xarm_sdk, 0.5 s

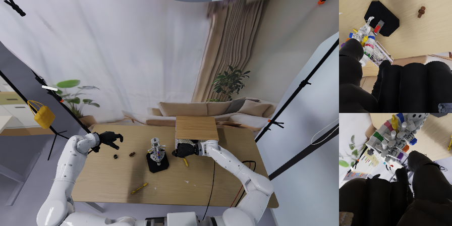R 448 -21 313, 3 54 -84, -11 -83 -54, 16, tips 5 -132 204, 13 -150 194, -20 -127 106, -7 -125 94, 13 -116 90. L 487 359 377, -28 -60 -75, 96 -18 -22, 44, tips -26 127 209, -6 179 206, -19 130 105, -5 128 94, 12 123 87. Camera -52 61 1270, 67 -4 -74, -5 -100 1
right.set_servo_cartesian([447.8, -20.9, 312.8, -147.2, 2.2, -6.2])
right.set_gripper_position(141)
right.move_thumb(5.2, -132.4, 204.1)
right.move_index(12.7, -150.3, 194.5)
right.move_middle(-20.2, -127.4, 106.3)
right.move_ring(-6.6, -125.1, 94.3)
right.move_little(13.5, -116.0, 89.7)
left.set_servo_cartesian([487.4, 358.6, 376.7, -163.6, 38.7, 90.0])
left.set_gripper_position(405)
left.move_thumb(-25.7, 126.8, 208.7)
left.move_index(-6.2, 178.8, 206.0)
left.move_middle(-19.2, 129.8, 105.3)
left.move_ring(-4.6, 128.4, 93.9)
left.move_little(12.0, 122.6, 87.5)

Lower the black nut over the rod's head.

right.set_servo_cartesian([449.8, -24.7, 311.6, -146.8, 3.0, -6.3])
right.set_gripper_position(165)
right.move_thumb(5.7, -132.8, 203.8)
right.move_index(12.9, -149.5, 194.0)
left.set_servo_cartesian([491.7, 391.8, 316.4, -172.7, 27.5, 78.5])
left.set_gripper_position(432)
left.move_thumb(-24.9, 127.6, 208.5)
